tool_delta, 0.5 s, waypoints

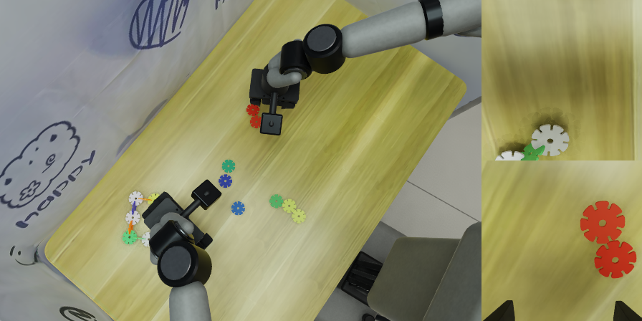R 74 789 290, 0 100 -8, -99 1 12, 49. L -118 775 9, 5 100 4, 71 -1 -70, 89. Camera 875, 0 98 19, 100 0 0

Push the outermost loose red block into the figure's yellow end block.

R470546540501503479501 L492399531500503514499
